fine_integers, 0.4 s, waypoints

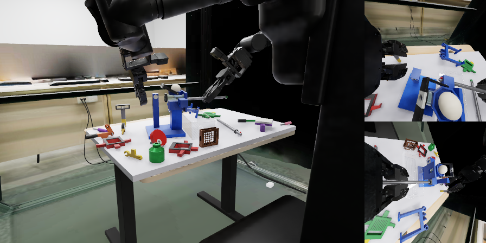R 401 -5 126, 19 67 -72, 92 -37 -10, 12. L 540 250 131, 44 -27 -86, -88 8 -47, 23. Camera -407 690 313, 79 -55 -26, -57 -82 0
40058,-453,12556,-21206,-13728,-7693,1196,53974,25045,13126,-18741,21896,-7630,2325

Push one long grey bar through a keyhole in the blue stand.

40090,-389,12643,-20574,-11562,-5248,0,53974,25045,13126,-18751,21893,-7642,2428
